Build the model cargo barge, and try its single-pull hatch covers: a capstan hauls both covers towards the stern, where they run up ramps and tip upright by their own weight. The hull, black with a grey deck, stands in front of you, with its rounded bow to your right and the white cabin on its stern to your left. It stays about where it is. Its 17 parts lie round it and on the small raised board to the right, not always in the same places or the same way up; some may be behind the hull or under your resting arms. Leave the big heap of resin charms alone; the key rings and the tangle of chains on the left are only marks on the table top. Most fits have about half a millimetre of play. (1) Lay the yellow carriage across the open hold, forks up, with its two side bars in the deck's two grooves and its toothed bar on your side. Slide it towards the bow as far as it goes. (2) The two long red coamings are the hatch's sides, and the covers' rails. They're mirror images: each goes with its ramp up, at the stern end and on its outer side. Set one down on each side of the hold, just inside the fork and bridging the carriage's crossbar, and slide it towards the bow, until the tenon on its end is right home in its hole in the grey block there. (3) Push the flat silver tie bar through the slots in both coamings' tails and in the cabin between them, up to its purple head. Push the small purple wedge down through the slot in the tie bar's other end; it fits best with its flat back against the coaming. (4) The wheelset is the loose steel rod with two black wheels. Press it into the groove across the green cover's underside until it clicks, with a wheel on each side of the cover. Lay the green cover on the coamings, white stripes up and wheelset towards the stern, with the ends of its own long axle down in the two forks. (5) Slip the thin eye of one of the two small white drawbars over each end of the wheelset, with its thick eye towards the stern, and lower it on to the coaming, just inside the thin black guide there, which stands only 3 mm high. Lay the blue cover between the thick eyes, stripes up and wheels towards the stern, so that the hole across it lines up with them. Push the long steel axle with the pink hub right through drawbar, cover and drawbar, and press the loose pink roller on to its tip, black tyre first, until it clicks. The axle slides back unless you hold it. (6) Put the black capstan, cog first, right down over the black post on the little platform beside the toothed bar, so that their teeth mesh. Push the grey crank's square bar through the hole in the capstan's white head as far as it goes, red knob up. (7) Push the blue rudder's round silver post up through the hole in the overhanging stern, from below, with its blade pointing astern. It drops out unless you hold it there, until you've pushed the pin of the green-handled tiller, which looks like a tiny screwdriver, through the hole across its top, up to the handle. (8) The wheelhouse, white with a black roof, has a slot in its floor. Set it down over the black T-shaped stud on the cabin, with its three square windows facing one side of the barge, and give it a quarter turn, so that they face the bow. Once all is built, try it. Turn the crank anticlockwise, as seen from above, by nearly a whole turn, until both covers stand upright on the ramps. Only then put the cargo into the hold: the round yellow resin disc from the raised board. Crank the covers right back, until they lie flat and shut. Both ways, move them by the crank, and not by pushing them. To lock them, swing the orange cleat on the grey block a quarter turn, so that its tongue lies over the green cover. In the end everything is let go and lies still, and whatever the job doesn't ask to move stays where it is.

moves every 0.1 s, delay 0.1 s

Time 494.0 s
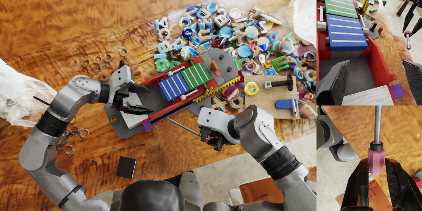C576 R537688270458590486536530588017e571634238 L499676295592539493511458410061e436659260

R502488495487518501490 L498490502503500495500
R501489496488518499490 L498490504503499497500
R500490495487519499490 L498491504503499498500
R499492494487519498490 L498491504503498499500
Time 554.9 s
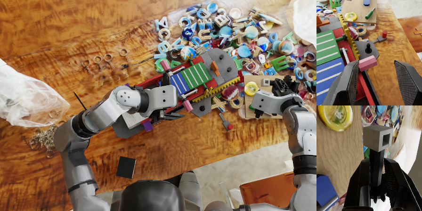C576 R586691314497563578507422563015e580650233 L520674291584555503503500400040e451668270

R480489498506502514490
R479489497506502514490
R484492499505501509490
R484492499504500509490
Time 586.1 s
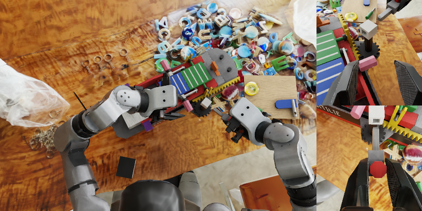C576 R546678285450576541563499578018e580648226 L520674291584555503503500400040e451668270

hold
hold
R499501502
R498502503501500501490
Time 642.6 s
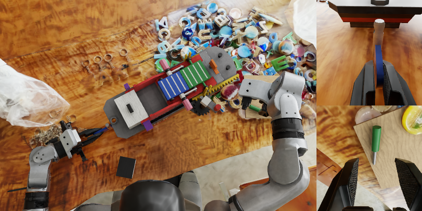C576 R578695295504600497535501594042e568642251 L462706280584529546548500412007e427689213

hold
L503500501
L505500503
L507501504
L507501504
L507501503
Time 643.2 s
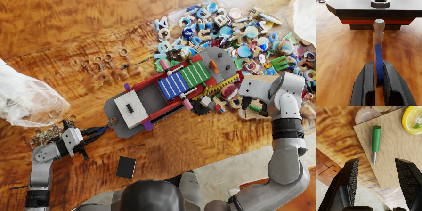C576 R578695295504600497535501594042e568642251 L464706282584529546548500412007e427690214

L507501503
L505501502
L505501502
L505501502500500500494
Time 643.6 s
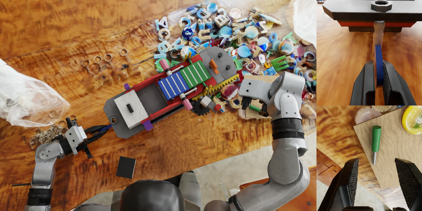C576 R578695295504600497535501594042e568642251 L465707283584529546548500412007e427690215

L505500502
L503500501
hold
hold
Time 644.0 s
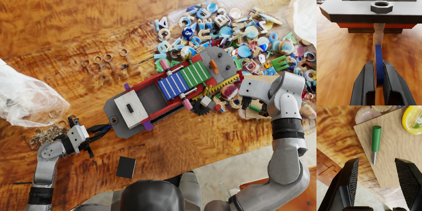C576 R578695295504600497535501594042e568642251 L467707283584529546548500412007e427691216

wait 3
L500498500
L500497500
L500495500
L499494501
L499494500
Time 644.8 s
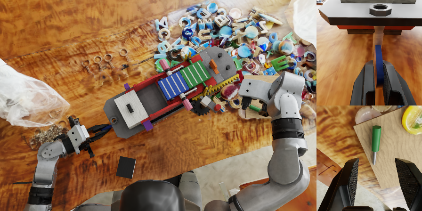C576 R578695295504600497535501594042e568642251 L467706283584529545547500412007e426690216

L499494500
L499495500
L500496500
L500496500
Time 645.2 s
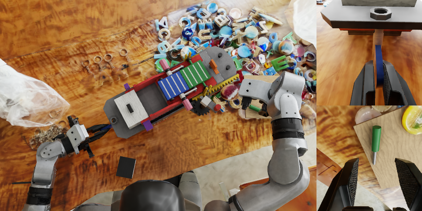C576 R578695295504600497535501594042e568642251 L467705283584530545548499412007e426690216

L500496500
L500497500
L500497500
L500497501
L500497501
L500497500
L500497500
L500497500
L500497501
L500497501
L499497500
L499497500
L499495501
L499495501
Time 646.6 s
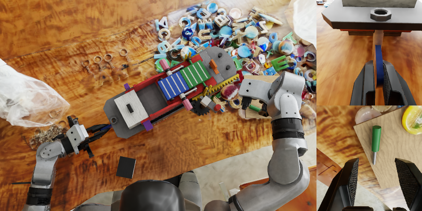C576 R578695295504600497535501594042e568642251 L467705283584530546548499412007e426689216

L500496501
L500498500
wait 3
L500496500
L500494500
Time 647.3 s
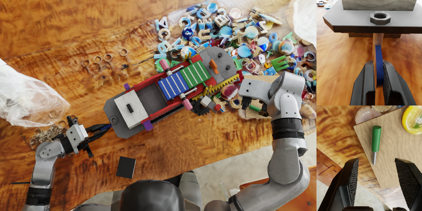C576 R578695295504600497535501594042e568642251 L467704283584529546548500412007e426689216

L500492500
L500492500
L500492500
L500492501
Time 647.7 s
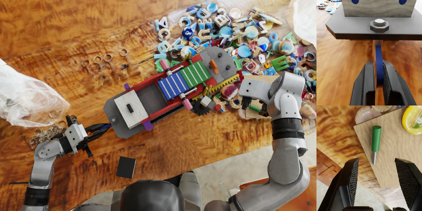C576 R578695295504600497535501594042e568642251 L467701283584529546548500412007e425688216

L500493501
L500494500
L500494501
L500494501
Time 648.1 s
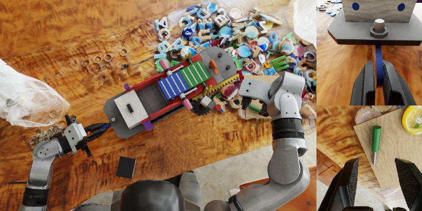C576 R578695295504600497535501594042e568642251 L467699283584529546548500412007e425687216

L500496501
L500497501
L500498501
L500498501
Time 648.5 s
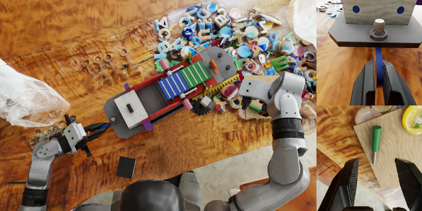C576 R578695295504600497535501594042e568642251 L467699283584529545548499412007e425687216

L500498501
L499498501
L500498501
L500498501
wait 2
R500503500500501500484
R500505501500501500484
R499509501499501500492
R500511500
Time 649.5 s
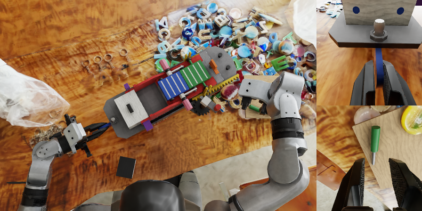C576 R579697295505600497535501594027e568643252 L467699283584529545548499412007e425687216

R500510501500502500500
R500509501
R499507500
R499506500
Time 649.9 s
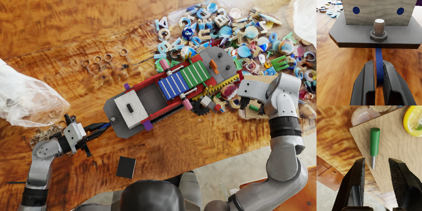C576 R579700295505600497536501593027e568644252 L467699283584529545548499412007e425687216

R499506500
R499507500
R499507500
R499507500
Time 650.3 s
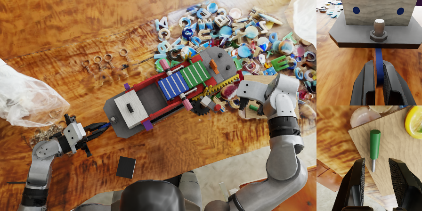C576 R579701295505600497536501593027e568644253 L467699283584529546548499412007e425687216

R499507499
R499506500499501500500
R499506500
R500506500
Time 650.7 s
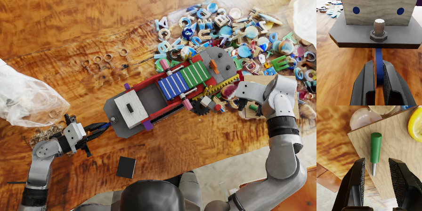C576 R578703295506600496536502593027e568645253 L467699283584529546548499412007e425687216

R500505500
R500505500
R500506499
R500505499
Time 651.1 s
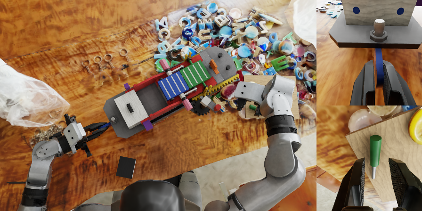C576 R579705295506600496537501593027e567645254 L467699283584529546548499412007e425687216

R499504499
R500504499
R500504499
R500503499
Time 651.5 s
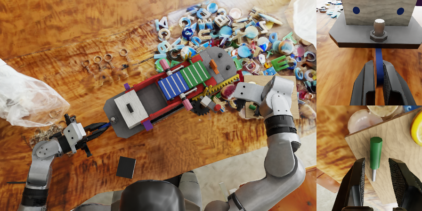C576 R579706295506600496537501593027e568646254 L467699283584529546548499412007e425687216

hold
hold
R500501500500500501473
R500501500500500501473
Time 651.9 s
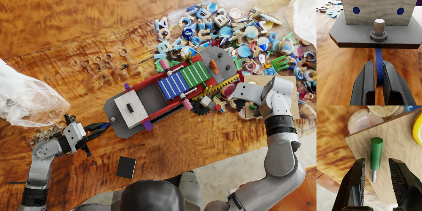C576 R579706295506600496537502593014e568646254 L467699283584529546548499412007e425687216

R500500500500500501487
R500500500500500500490
R500500500500501500490
R500500500500501500490
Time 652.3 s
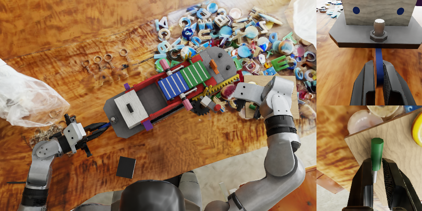C576 R578706295505600496537502593011e568646254 L467699283584529546548499412007e425687216

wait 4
R500496500
R500493500
R500487501501499500490
R499484501
R500482501500498499490
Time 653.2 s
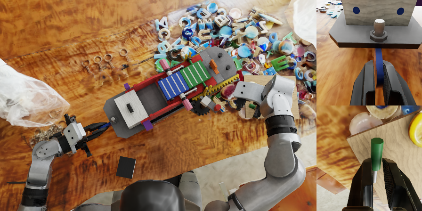C576 R577703296504600497537501593011e567645254 L467699283584529546548499412007e425687216

R500486501
R499487502500497499490
R496487503501495499490
R493485505501494499490
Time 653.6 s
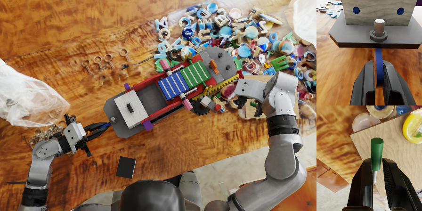C576 R577698296504600497534501594011e567643253 L467699283584529546548499412007e425687216

R493485505501493499490
R492485505501493499490
R494488504501495500490
R494490504501495500490
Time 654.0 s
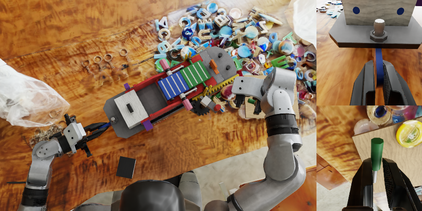C576 R574694298504600498528501596011e565642253 L467699283584529546548499412007e425687216

R491489506501493499490
R489487507502492499490
R488487507502492499490
R489487506502492500490
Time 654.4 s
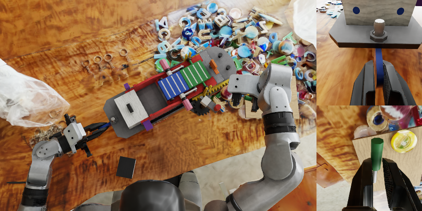C576 R570691300505600499520500598011e564640254 L467699283584529546548499412007e425687216

R491489505501493499490
R489489506501492499490
R488489506501491499490
R488488506502491500490
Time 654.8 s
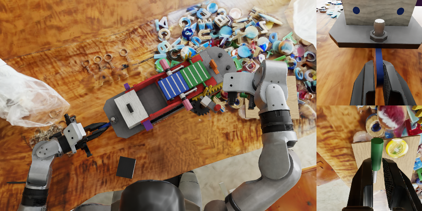C576 R566688301505600500511499599011e562639255 L467699283584529546548499412007e425687216

R488488505502491500490
R487488505502491500490
R491491504502493499490
R490491504502493499490
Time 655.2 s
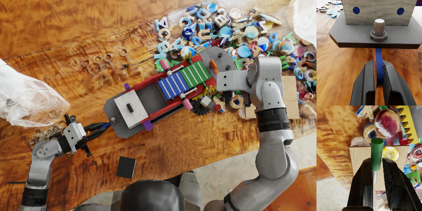C576 R562685303504600502501498600011e560638256 L467699283584529546548499412007e425687216

R489491504502492499490e491492501
R486490504501491500490e490492501
R487491503501491500490
R489492504501492500490
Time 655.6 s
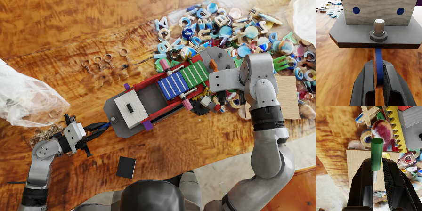C576 R557682304505600504491497600011e557636256 L467699283584529546548499412007e425687216

R487491503502492500490
R485490503502491500490
R484490503501490500490
R484490503501490500490
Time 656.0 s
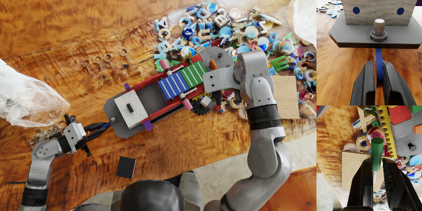C576 R553679306505600505481496598011e555636257 L467699283584529546548499412007e425687216

R486490503502491500490
R487492501502491500490
R485491501502491500490
R483491501501490500490
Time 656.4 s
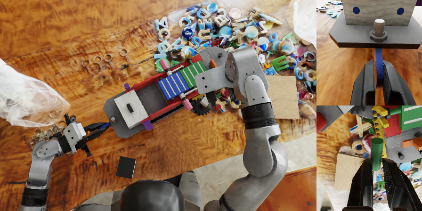C576 R547677307504600508470494595011e553635257 L467699283584529546548499412007e425687216

R483491501501490500490
R487491502502491500490
R487492501502491500490
R485492500502491500490e490493498
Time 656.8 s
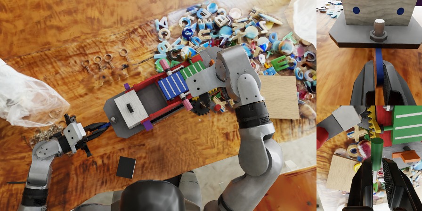C576 R542675307504600508459494591011e551634258 L467699283584529546548499412007e425687216

R483491500502490500490e489493498
R486493500501491500490
R491495500501493500490
R489494499501492500490
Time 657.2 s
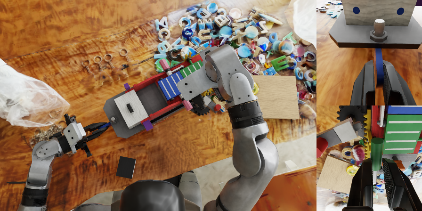C576 R536673307503599510449493586011e548633258 L467699283584529546548499412007e425687216

R486494499501491500490
R483493499502490500490
R484492499502490500490
R488494499502492500490
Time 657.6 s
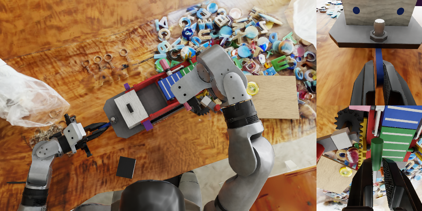C576 R531672306502599511440493580011e546632258 L467699283584529546548499412007e425687216

R487495498501492500490
R487494497502491500490
R484494496502489500490
R484494496502489500490
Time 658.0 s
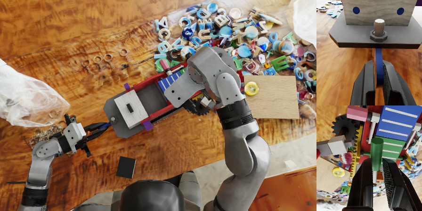C576 R526671305501599512432492573011e544632258 L467699283584529546548499412007e425687216

R488496497501492500490e491495497
R487496497501492500490e491494497
R488497496501492500490
R488497496501491500490
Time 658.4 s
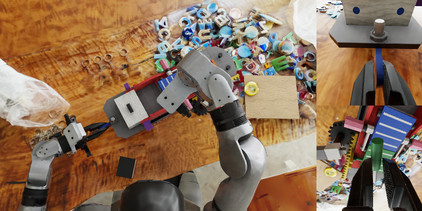C576 R521670304500599512424492565011e541630258 L467699283584529546548499412007e425687216

R486497496501490500490
R489498497501492500490
R489497496502492500490
R488497495502492500490
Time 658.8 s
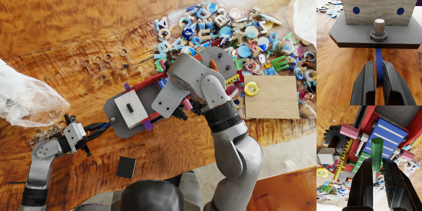C576 R517670303499599513418492556011e539630257 L467699283584529546548499412007e425687216

R486498494502490499490
R485498494501489499490
R490498496501492499490
R490498495501492500490
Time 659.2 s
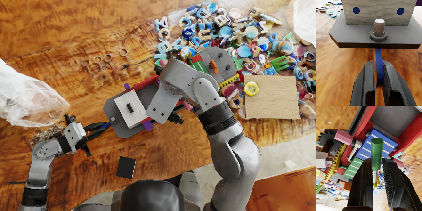C576 R511670300499599513411493545011e538629257 L467699283584529546548499412007e425687216

R490498495502492500490
R487499493502490499490
R486500492502489499490
R491500495501492499490
